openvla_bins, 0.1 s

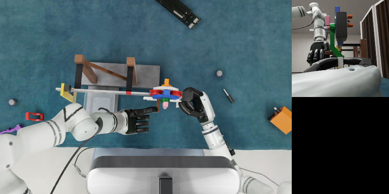R 110 12 941, -86 -16 -48, 7 -98 20, 9, tips 3 107 102, -9 117 134, -14 82 80, -29 82 69, -48 84 66. L 35 40 913, 90 -44 6, 1 16 99, 10, tips -6 101 104, 13 110 133, 14 82 75, 29 81 63, 47 85 58. Camera 1135, 0 -19 -98

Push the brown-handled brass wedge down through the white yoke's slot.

128 128 128 128 128 128 0 128 128 128 128 128 128 128 128 128 128 128 128 128 128 128 128 128 130 128 128 128 0 128 128 128 128 128 128 128 128 128 128 128 128 128 128 128
